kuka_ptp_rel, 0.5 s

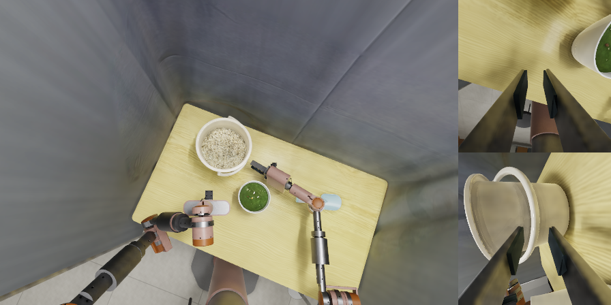R joints 134 -100 -103 -32 82 58 0, 579 86 99, 24 93 -26, -16 -23 -96, 31. L joints -116 -95 139 -120 -25 139 -87, 362 195 183, -1 -1 -100, 35 -94 0, 19. Camera 420 141 1117, 17 6 -98, 34 -94 0

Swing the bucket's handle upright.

R: PTP_REL {A1 1.55, A2 -1.05, A3 0.41, A4 3.59, A5 0.80, A6 -0.32, A7 -2.08}
R: GRIP(30.2)
L: PTP_REL {A1 0.17, A2 -0.02, A3 -0.52, A4 -0.03, A5 -0.32, A6 0.06, A7 -0.10}
L: GRIP(17.8)
